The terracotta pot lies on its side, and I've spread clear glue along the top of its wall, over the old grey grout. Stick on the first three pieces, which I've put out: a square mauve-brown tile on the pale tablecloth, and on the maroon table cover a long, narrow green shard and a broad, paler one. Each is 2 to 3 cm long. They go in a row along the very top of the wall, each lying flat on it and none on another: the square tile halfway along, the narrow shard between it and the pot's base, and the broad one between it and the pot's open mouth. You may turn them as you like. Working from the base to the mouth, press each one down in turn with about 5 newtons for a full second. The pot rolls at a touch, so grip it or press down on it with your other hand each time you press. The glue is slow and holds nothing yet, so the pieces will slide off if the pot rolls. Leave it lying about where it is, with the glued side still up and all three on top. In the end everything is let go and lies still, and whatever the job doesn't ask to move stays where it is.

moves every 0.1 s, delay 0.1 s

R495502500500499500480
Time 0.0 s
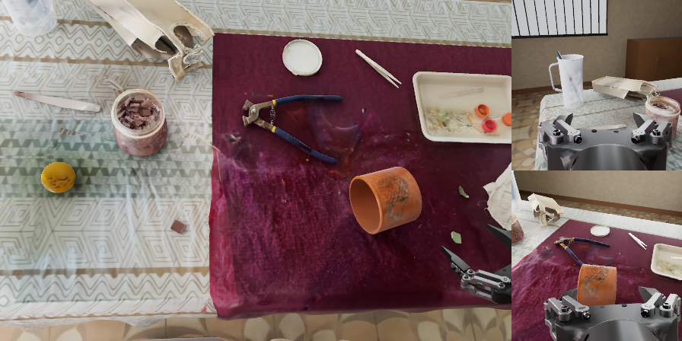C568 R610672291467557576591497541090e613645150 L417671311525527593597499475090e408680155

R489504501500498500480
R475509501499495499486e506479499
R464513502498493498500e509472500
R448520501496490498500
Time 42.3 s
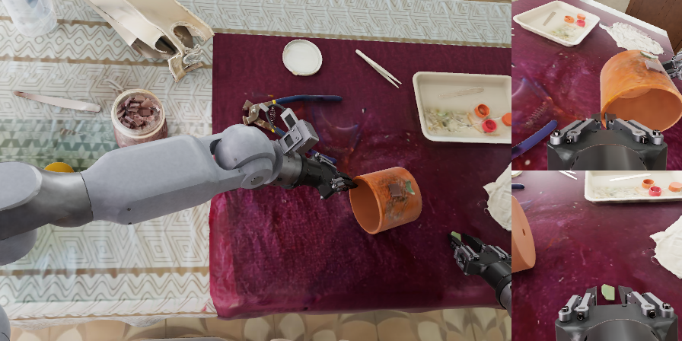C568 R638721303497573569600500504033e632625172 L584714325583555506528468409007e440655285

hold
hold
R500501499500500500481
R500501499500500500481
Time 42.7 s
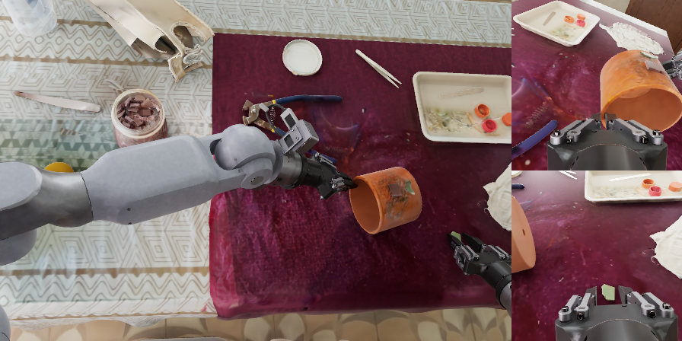C568 R638721303497572569600500505031e632625172 L584714325583555506528468409007e440655285

R500501500500500500487
R500500500500500500495
hold
hold
R501500500500500500506
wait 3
R500494500
R500489500502500500500
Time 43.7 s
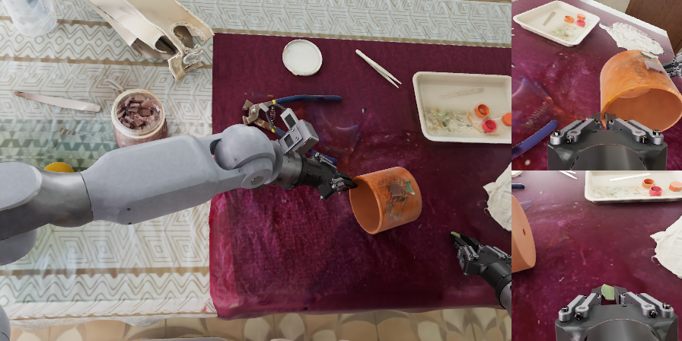C568 R638721303497573569600500505019e632625171 L584714325583555506528468409007e440655285

R498474501506499500500
R495463501509498501500
R483451505508498501500
R472446506504497500500
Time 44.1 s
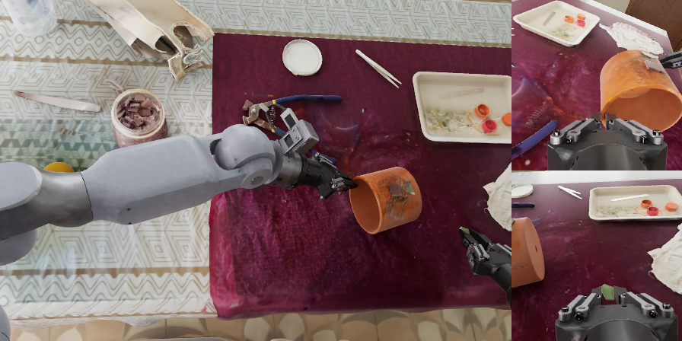C568 R637710303495567574600500506019e629625166 L584714325583555506528468409007e440655285

R455451511502496500500
R446461513500497500500
R438470514498496500500e509488515
R434473515497495499500e515484526
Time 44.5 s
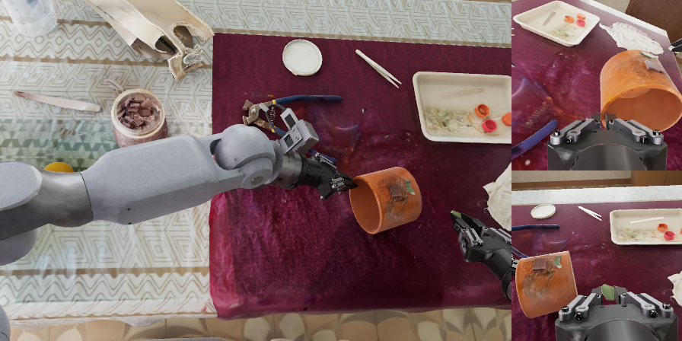C568 R620692307493566575600501508019e628625164 L584714325583555506528468409007e440655285

R436483511495495498500
R438485512496495499500
R450496510497496499500
R461507508497496499500e513490536
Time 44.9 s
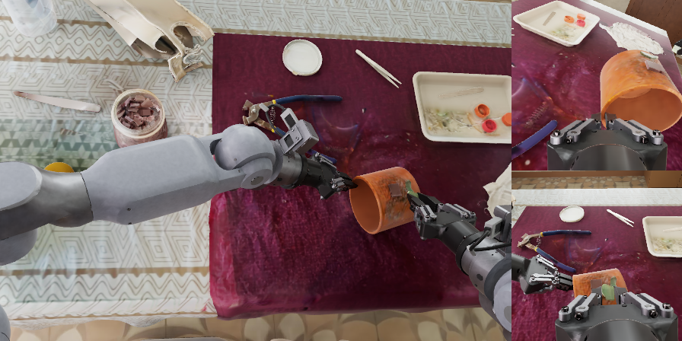C568 R597686313491571570599500513019e634622176 L584714325583555506528468409007e440655285

R475512504497498500500e508489526
R485510502
R494505500
R496503499
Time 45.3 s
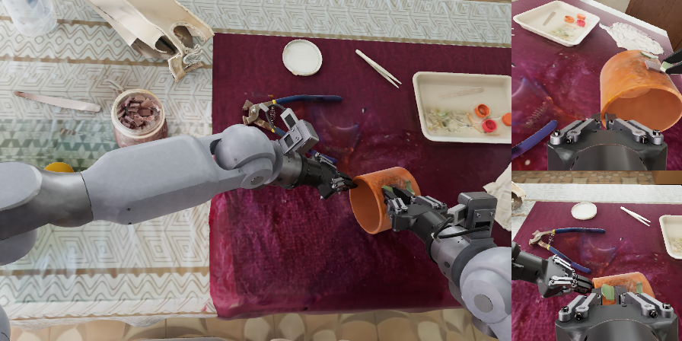C568 R588689315490573568599500515019e637620186 L584714325583555506528468409007e440655285

R498501499
R498501499
R498501499
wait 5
R500502500
R500504500
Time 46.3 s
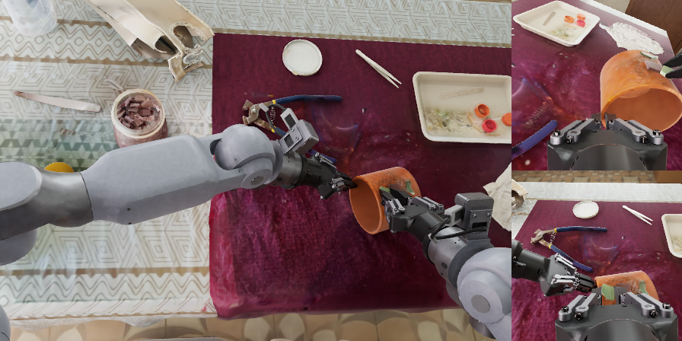C568 R587690315490573568599500515019e638620186 L584714325583555506528468409007e440655285

R500504500
R500504500
R501504500
R501504500
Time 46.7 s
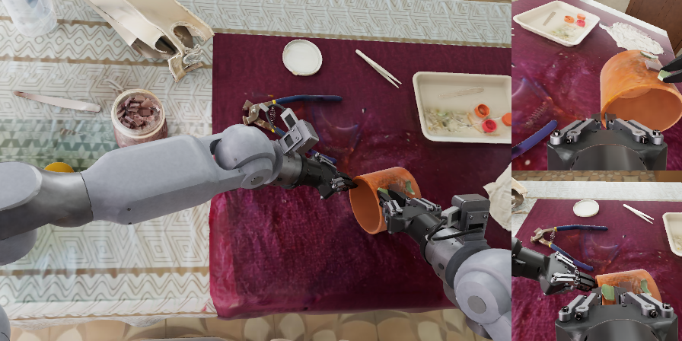C568 R587691315490573568599500515019e638620187 L584714325583555506528468409007e440655285

R501503501
R501502501
R501502500
hold
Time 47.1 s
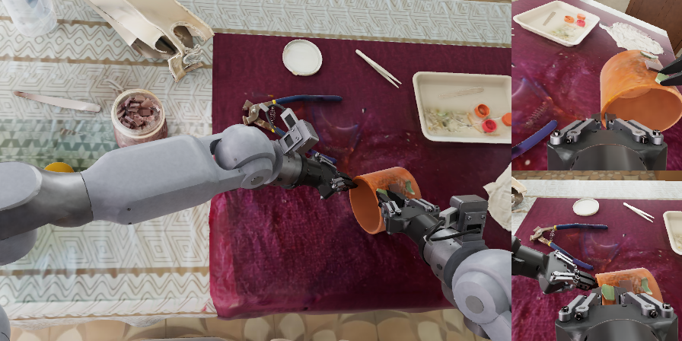C568 R587692315489573567599500515019e638620187 L584714325583555506528468409007e440655285

R501502500
R501503500
R501503500
R500500500
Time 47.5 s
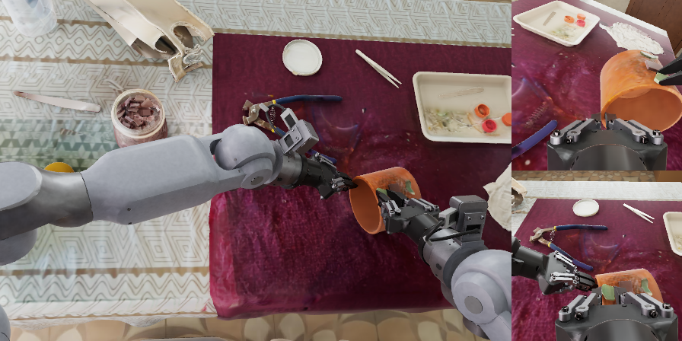C568 R587693315490573568599500515019e638620187 L584714326583555506528468409007e440655285

hold
hold
hold
R500500500500500500514
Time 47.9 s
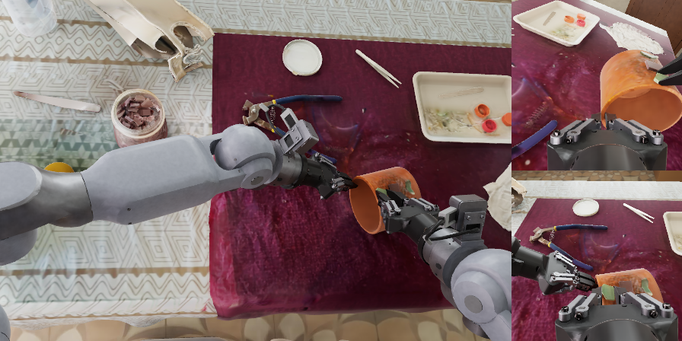C568 R587693315490573568599500515019e638620187 L584714326583555506528468409007e440655285

R500500500501500500506
hold
hold
hold
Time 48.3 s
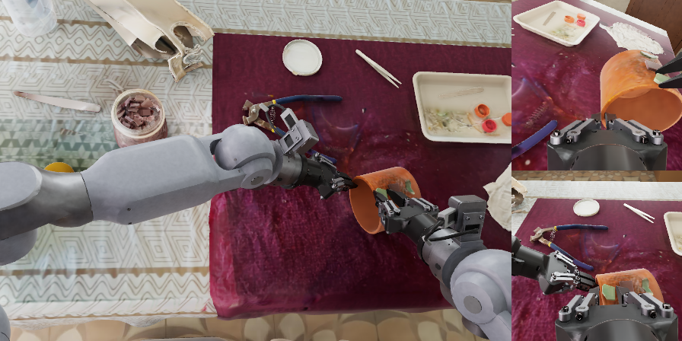C568 R587693315489573568599500515026e638620187 L584714326583555506528468409007e440655285

hold
hold
R500496500
R500491500
R501492500
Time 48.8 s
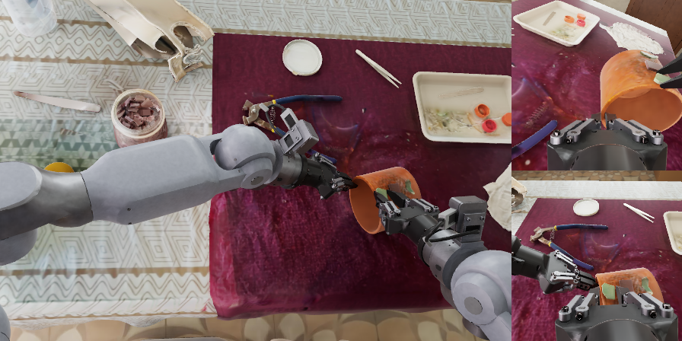C568 R587692315489573568599500515025e638620187 L584714326583555506528468409007e440655285

R502495498
R501498497
R500499499500500500475
R500499500500500500475
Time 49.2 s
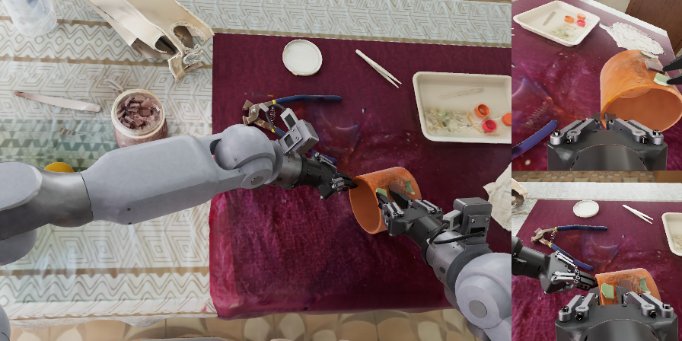C568 R587691314489573568599500515020e637620185 L584714326583555506528468409007e440655285

R500499500500500500486
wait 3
R500500501
R500503501
R500505500
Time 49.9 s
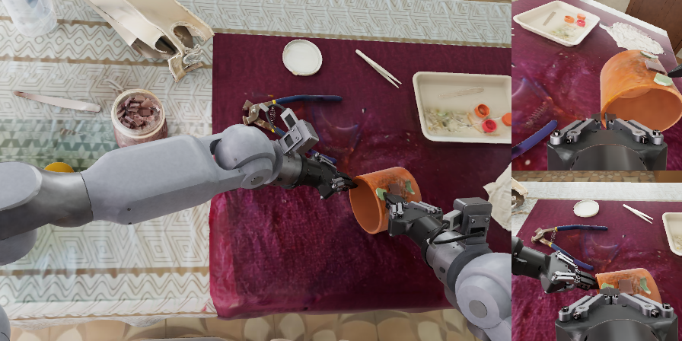C568 R587691314489572568599500515000e637620185 L584714326583555506528468409007e440655285

R500506500
R500506500
R500506500
R499506499
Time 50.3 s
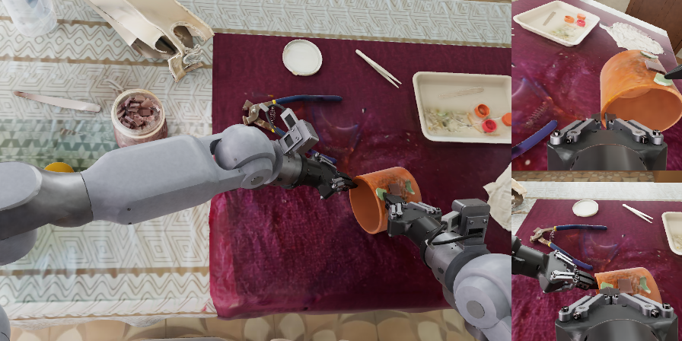C568 R587692314490572568599500515000e637620185 L584714326583555506528468409007e440655285

R499506499
R499505499
R499505498
R499505498
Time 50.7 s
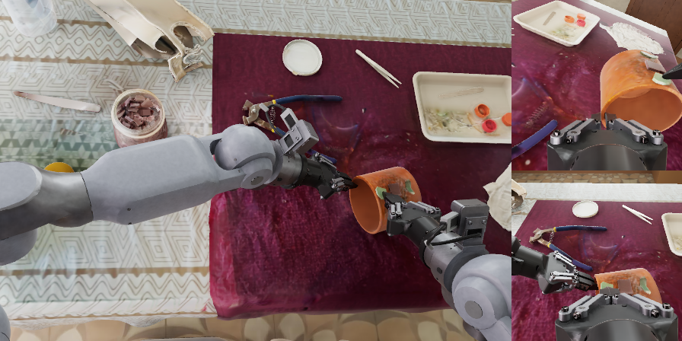C568 R587692315490572569599500515000e637619185 L584714326583556506528468409007e440655285

R499504498
R499504498
R499504498
R499504498
R499504498
R499504498
R499504498
R499503498
R499503498
R499503498
R499503498
R499503498
R499503498
R499502498
R499502498
R499502498
R500502498
R500502498
R499502498
R499498498
R500493498
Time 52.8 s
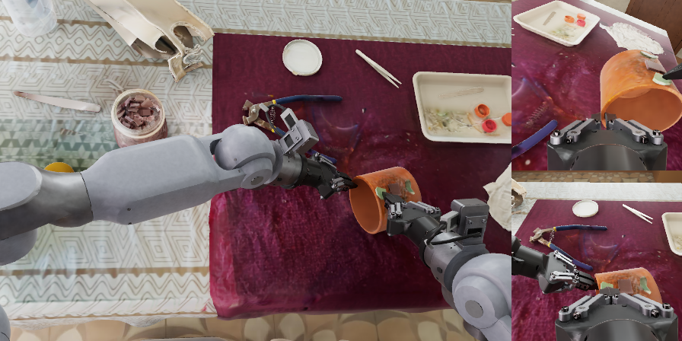C568 R587692314490572568599500515000e637620185 L584714326583556506528468409007e440655285

R500491500 L500500500500500500524
R501489502503500500500 L500500500500500500524e501490504
R504485501506500500500 L498499499500500500517e499487505
R507480499507500501500 L495497500501500501505
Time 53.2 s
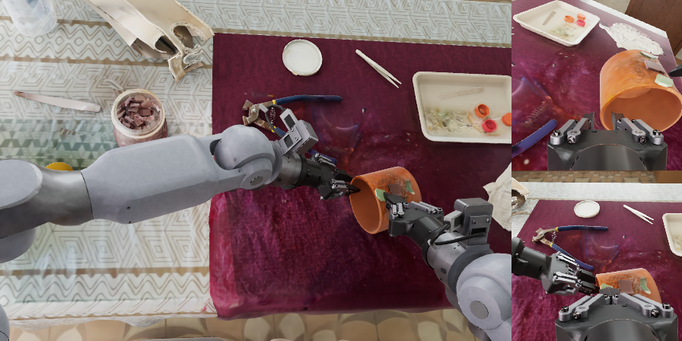C568 R587690313489572569599500516000e636620183 L584714325583555506528468410028e439653286

R516478494508501502540 L490493498
R524478491509501501540 L486489498
R529484488507501501540 L479484498
R529488488506501501532 L476480497
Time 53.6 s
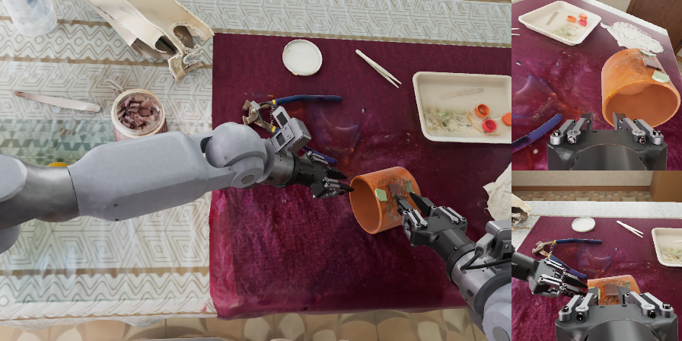C568 R593682310487564576599500516034e631619169 L579711325582556506528469409030e435650286

R528493491504501500519 L476480497e475479500
R522496492502501500510 L479481496e478478500
R515497495 L485487496500501500519
R511497497 L490493496499501500519
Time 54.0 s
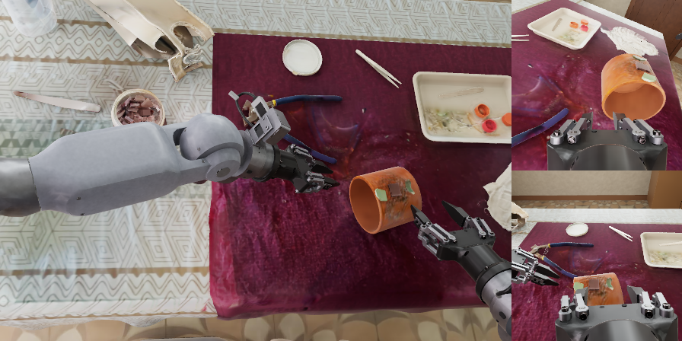C568 R602680306487561578599501516059e625618160 L569704325583556507528469409033e425644286

R506497499 L496497496499501500513
R504497501 L499499499e499493501
R502498501 L500499498
R501498501
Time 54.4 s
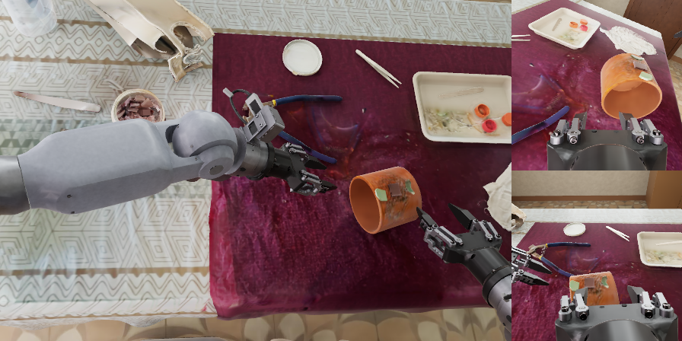C568 R604680305487560579599501515060e624618158 L567703325582556506528469409049e423642286

R501498501 L501499498
R502498501
R501498501
hold
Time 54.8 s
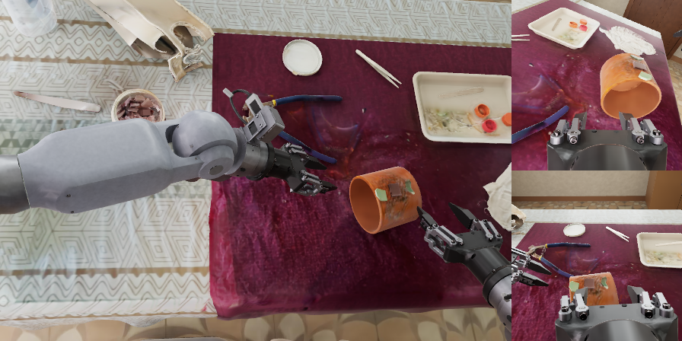C568 R604679305487560579599500515060e624618158 L567703324583556506528468409049e423641286

hold
hold
hold
hold
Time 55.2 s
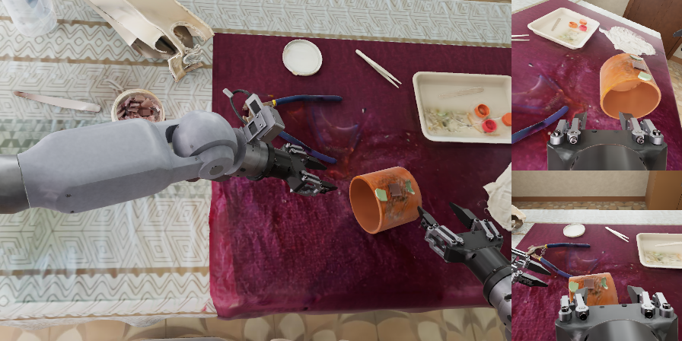C568 R604679305488560579599500515060e624618158 L567703324583556505528468409049e423641286

hold
hold
hold
hold
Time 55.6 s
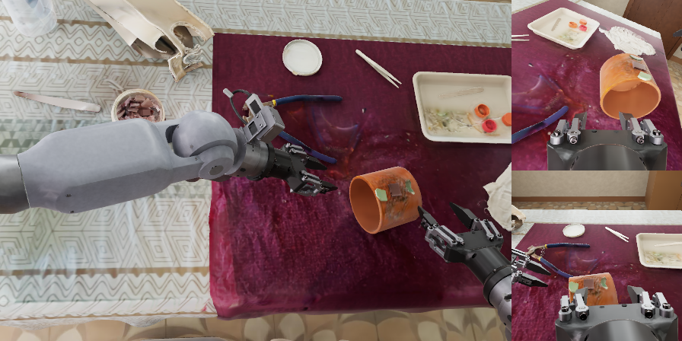C568 R604679305488560579599500515060e624618158 L567703324583556505528468409049e423641286

hold
hold
hold
hold
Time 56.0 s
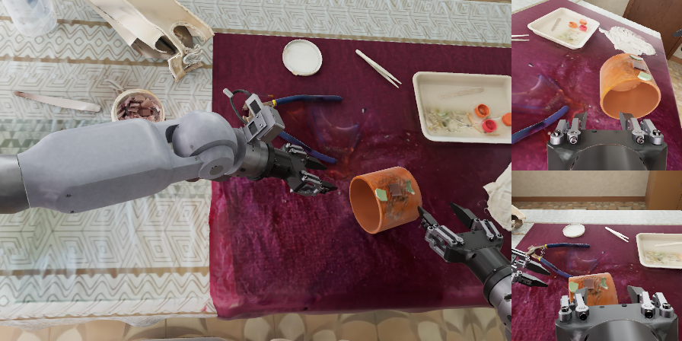C568 R604679305488560579599500515060e624618158 L567703324583556505528468409049e423641286

done
